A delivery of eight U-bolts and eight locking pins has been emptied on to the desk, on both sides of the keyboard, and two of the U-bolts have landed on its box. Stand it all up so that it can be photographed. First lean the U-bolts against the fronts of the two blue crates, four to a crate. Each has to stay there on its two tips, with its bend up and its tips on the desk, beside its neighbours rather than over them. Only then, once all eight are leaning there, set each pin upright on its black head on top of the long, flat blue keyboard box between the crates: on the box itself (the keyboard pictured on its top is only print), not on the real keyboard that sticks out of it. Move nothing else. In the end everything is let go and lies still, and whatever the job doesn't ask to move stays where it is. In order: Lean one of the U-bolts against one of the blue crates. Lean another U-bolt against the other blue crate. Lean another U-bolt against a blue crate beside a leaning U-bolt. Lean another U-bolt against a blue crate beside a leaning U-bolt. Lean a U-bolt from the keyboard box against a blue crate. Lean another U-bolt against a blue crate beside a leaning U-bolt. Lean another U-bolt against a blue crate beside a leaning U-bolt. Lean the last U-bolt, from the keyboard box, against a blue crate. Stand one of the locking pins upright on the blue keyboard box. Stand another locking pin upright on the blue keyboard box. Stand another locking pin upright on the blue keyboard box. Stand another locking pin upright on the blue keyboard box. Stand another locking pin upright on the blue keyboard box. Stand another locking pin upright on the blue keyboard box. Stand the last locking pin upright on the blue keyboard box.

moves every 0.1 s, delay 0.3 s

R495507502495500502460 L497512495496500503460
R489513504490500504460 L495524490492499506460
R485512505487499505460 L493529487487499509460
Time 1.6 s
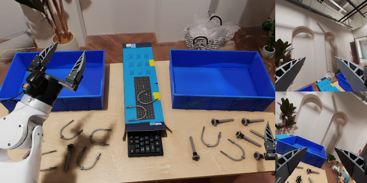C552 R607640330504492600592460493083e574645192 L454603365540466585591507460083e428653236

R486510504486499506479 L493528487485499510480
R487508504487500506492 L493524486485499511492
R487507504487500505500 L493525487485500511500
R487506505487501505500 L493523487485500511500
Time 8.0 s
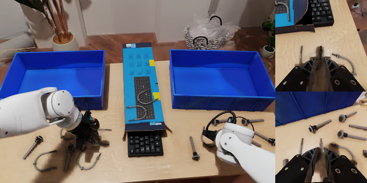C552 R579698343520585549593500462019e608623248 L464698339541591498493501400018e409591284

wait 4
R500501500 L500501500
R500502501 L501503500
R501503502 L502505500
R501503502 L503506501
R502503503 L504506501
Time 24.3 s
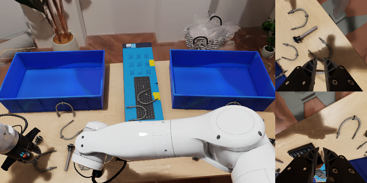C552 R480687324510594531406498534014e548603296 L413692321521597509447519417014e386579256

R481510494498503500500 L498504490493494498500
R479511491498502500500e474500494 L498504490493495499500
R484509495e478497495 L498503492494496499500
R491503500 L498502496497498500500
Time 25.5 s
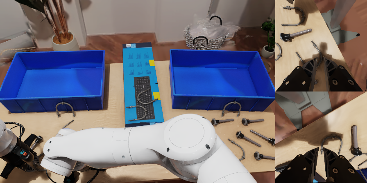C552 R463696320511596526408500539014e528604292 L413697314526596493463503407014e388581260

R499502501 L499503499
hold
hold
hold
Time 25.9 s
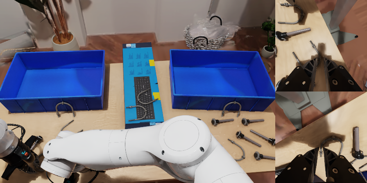C552 R462698320511596526408500539014e526605291 L413699313526596491465501406014e389582261

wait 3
R500501501 L500500501
R501502502 L500503501500501500500
R501503502 L500505501
R501504502 L500506500
R501505502 L500505499
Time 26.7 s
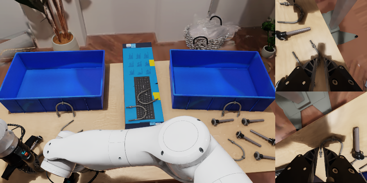C552 R462698320511596526408500539014e526605291 L413699313526596491465501406014e389582262

R501505502 L501505499
R501504502 L501505499
R501503501 L500503499
R501500500 L499500499
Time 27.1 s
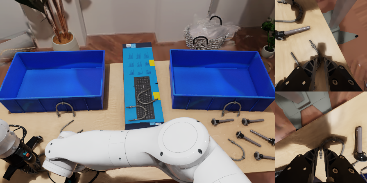C552 R463700321511596525408500539014e526606291 L413701313526596491464501407014e390583263

R500498500 L498497499
R500497499 L498496499
R500498499 L499498500
R500499501
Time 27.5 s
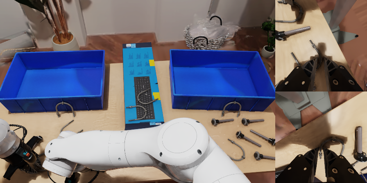C552 R462700321511596526408500539014e526606291 L413701313526596490464501407014e390583263

R501500502 L499502499
R501502502 L500503499
R501503503 L500505499
R501502502 L500505499
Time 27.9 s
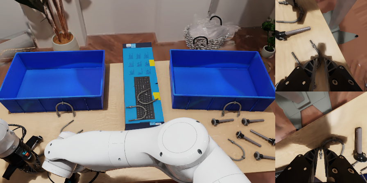C552 R462700320511596526408500539014e526606291 L413700313526596491464501407014e389583263

R501500501 L499504499
R501498500499500500486 L499501499500500500485
R501497500499500500486 L498498499500500500485
R501498500 L497496499500500501495
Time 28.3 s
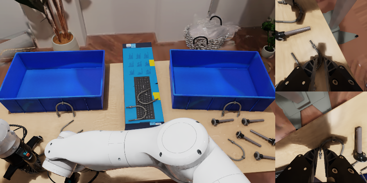C552 R462700321511596526408500539014e525606291 L413701313526596490464501407015e390583263

L497496499500500501495
L499498500500500500495
hold
R500500500 L499501499
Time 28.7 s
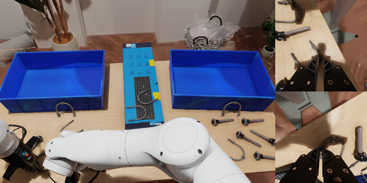C552 R463700321511596525408500539005e526606291 L413700313526596490464501407006e389583263

R500502501 L500503499
R500503501 L500504499
R500500500 L500500500
R500500500 L500500500
hold
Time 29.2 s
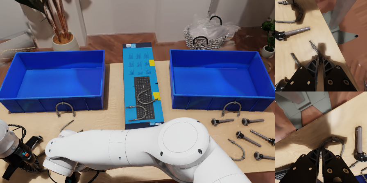C552 R463700321511596525408500539005e526606291 L413700313526596491464501407006e389583262

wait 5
R501487501 L500491500
R501473501501501500496 L499482501501501500495
R507466505505503502496 L497481506505504501495
R514468507508504503496 L495484508507506502495
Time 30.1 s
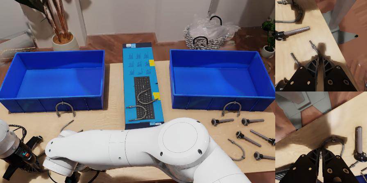C552 R463699321511596525408500539005e526605291 L413700313526596490464500407006e389583262

R518471509508504503496 L496487507507506501495
R521475509508506504496 L495489508507506501495
R526479512510508505496 L493492508508507502495
R524483511509507504496e523482505 L494494508507507502495
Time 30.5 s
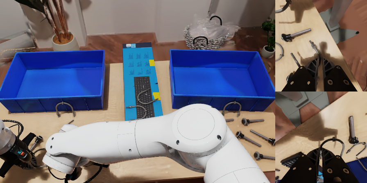C552 R467687323510594531410495544005e533598295 L412694315524597495458505409006e387580258

R526487511509508505496e524485504 L495495508507507502495
R530489513510510506496 L494495510508507503495
R526494511507508504496 L495496507506506502495
R525494510507508506496 L494496508506507502495
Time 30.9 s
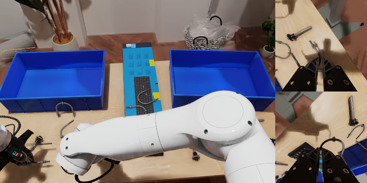C552 R476679328508590543417483552005e543592297 L409691318521598502449513415006e385579254

R529493513509510508496 L492496510508508504495
R523497508506508505496 L495497507506505503495
R522499507505508506496e532529492 L495497507506506503495
R527496511507511510496e546556482 L492496511508509504495
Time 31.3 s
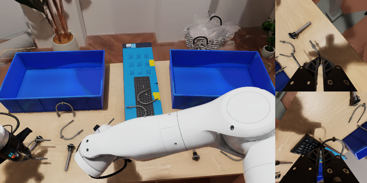C552 R488676334507585553427468560005e554592297 L406690322517598510440519422006e384579252

R522501504503510508496 L495497507506506502495
R518501503503509508496 L495497507506505503495e497505492
R523496510507511511496 L492497510508508505495
R532500510506514513496 L492497512509510505495
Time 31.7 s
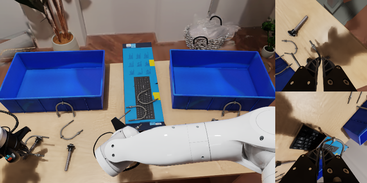C552 R498674339507580560439456566005e569603293 L403689325514597518431523431006e383580250

R529499509505514514496 L491497511508510506495
R528499510505514514496 L491497511508509506495
R528499511506514514496 L491497512509509506495
R527499510505514514496e510536460 L491497512509509507495
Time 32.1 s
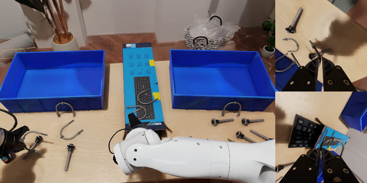C552 R508673343505575566457442569005e579619282 L400688330510596528422525443006e382581247

R526499510505514515496 L491497511508509507495
R525499510505513515496 L491496512508509507495
R526500509504513515496 L490497512508509508495
R525499509504513515496e494527463 L489497512508508508495
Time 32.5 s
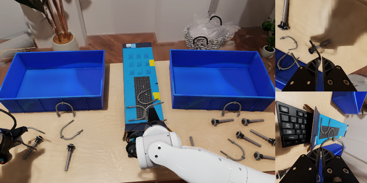C552 R519672348504570572484430569005e585633267 L396687334505592538413523457006e382581245

R525499510504513516496e487528463 L489498512508508508495
R523500509504513516496 L489499511507508509495
R524501509504513516496 L489499510507508509495
R523502509504513516496e475522470 L490498512507509509495
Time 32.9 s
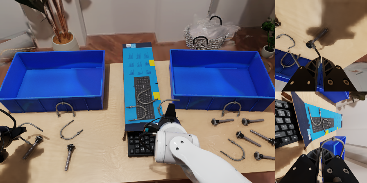C552 R529672352503565576512424565005e585642254 L392685340501587549406517472006e382582245

R524502509503513516496e468522472 L490499511507508510495
R523503508503513517496 L490499511507508510495
R523503509503512517496 L491500511506508510495
R522504508502512516496 L489499511506507511495
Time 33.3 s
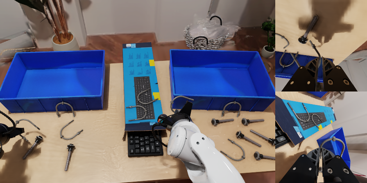C552 R538671357502561579539426555005e577650242 L388684345496581558401506485006e382582246

R522503509502512516496e465509490 L490499511506507511495e501505504
R521504509503512517496e462508493 L490500511506507511495e501506505
R521506508502512517496 L490500512507507510495
R521506508502512517496 L490500512506507511495
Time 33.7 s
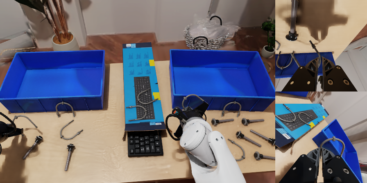C552 R547672361502558582564436543005e567655236 L384683350491574567400492496006e383582248

R519505509502511517496 L490500511506506512495
R518507509502511517496 L490500512506506512495
R518508509502511517496e471499507 L490501511505506512495
R516511509502511517496e471498508 L490501512505506512495
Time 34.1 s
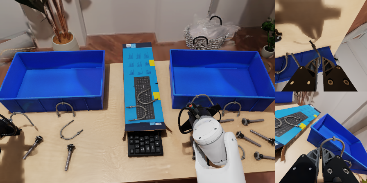C552 R555674364502555583583453529005e554657235 L380682356487565575403476504006e384584251

R515512509502511518496 L491501512506506512495
R515515510502511518496 L490503514506505513495
R515516510502511517496 L490505514505504512495
R509511506501507510496 L495505509502503507495
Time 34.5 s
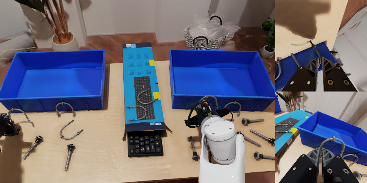C552 R561678368501553585596475515005e544657238 L376682361484556581409460510006e386585257

R504511505501504506496 L497506506501502504495
R502511506501503506496 L498505507501501503495
R502513505500503506496 L499505507
R503509505500503505496e504500504 L499503506501501502495
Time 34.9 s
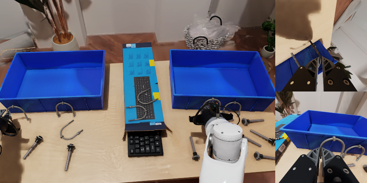C552 R566683371502551586600493502005e539656242 L373683366481549585416448511006e389588263

R501506504500502504496e505500502 L499502504
R501505503 L500502503
R499505503 L500502504
R500506503 L501502505
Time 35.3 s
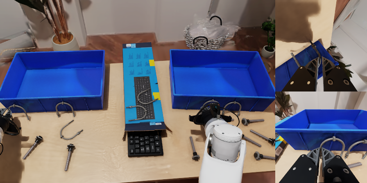C552 R567688373501551586600500498005e538655243 L373685368481548586417445512006e391591266

R501506503 L500503504
R501505503 L500502503
R501502502
hold
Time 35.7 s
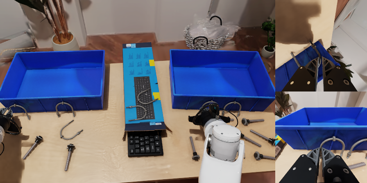C552 R566690373501551586600501498005e539655244 L373686369481548586418444512006e392592267

hold
hold
hold
hold
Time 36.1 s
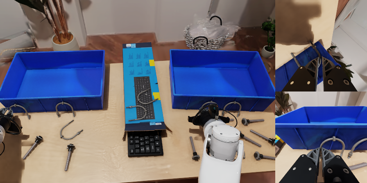C552 R566691374501551586600501498005e539655245 L373686370481547586418444512006e393592267

hold
R500500500500500500514 L500500500500500500514
R500500500500500500510 L500500500500500500509
R500500500500500500507 L500500500500500500505
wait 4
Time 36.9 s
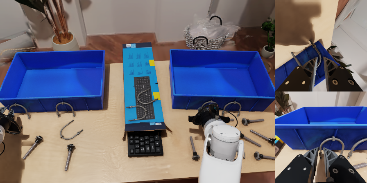C552 R567691374501551586600501498014e539655244 L373686370481547586418444512014e393592267

R500490491 L502497493
R500480482 L504494487
R488477482496495496500 L508492481499500499500
R476479487492490493500 L512491480498500498500
R469484495491487493500 L520493483495502496500
R468491499491486493500 L526494487492503494500
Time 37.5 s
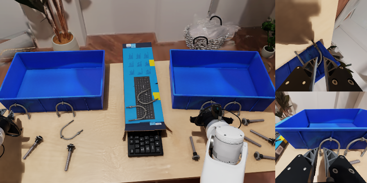C552 R566687370501553585600501499014e540656242 L374685367481548586418445512014e391590265

R467493502491485493500 L529495492491504493500
R467494502491485493500 L529496494491504493500
R467496500491485493500 L528498494491504493500
R467496500491484494500 L529498494492504493500
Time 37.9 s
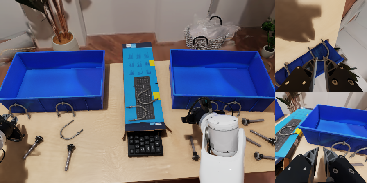C552 R554682367491564576598493517014e546656243 L383684360487557581415451520014e387585259

R468496500492483495500e512491523 L529498495492503493500
R469496500493483495500e504490524 L529500496491503493500
R466496500493483497500 L530499497491504493500
R467496501493483497500 L530499498492505493500e501499501
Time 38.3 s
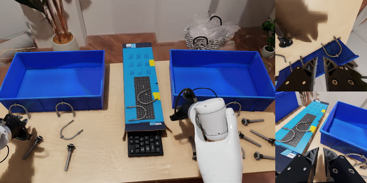C552 R541680367481575564591489540014e555653251 L394684357497568573412463531014e386581257

R469496502494483497500 L530499497492505493500e501500503
R469496503494483498500e497483527 L529502496491504493500
R469497506494482499500e491481529 L529503496491504493500
R468497508495482500500 L528502498492504493500
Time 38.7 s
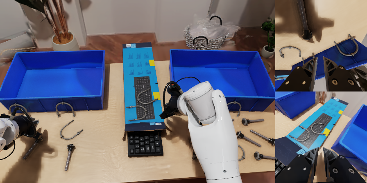C552 R527678367470581550578490562014e558648262 L406684355509577563411477540014e387580258

R482498505497490500500 L515503498495502497500
R486500508497491501500 L511504499497502498500
R484502511497489501500 L512506498496502497500
R484500512498490501500 L513506499496502497500
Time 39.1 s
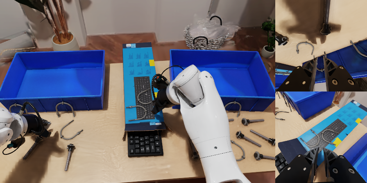C552 R516677370461585536561494579014e556640273 L418685353520582553412491546014e389579262

R489500506498494501500 L507504499497501498500
R493505503498496500500 L503505500
R494508502499496500500 L501506501499500499500
R495509501499496501500e502493506 L503506500
